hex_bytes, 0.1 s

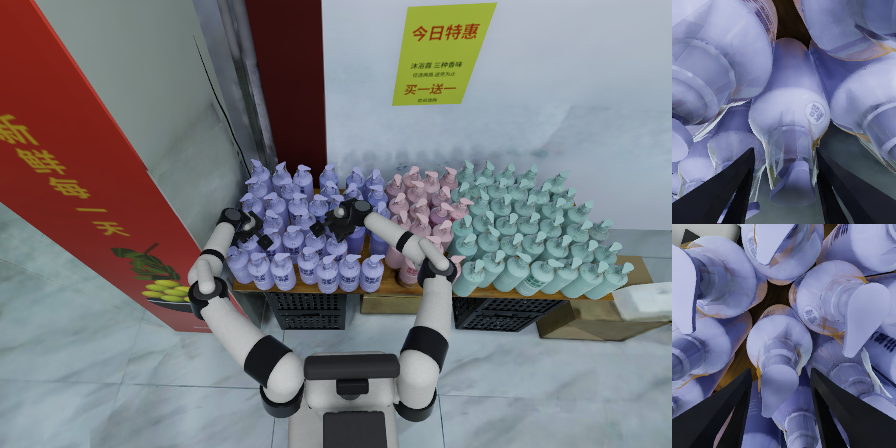R 0 1088 639, -15 99 -8, -51 -1 86, 48. L -326 1113 659, -20 96 17, -65 0 -76, 48. Camera 1308, 0 85 53, 100 0 0

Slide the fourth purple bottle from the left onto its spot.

8A27FA7D97F580682F74181780580B88C7BD9A675D
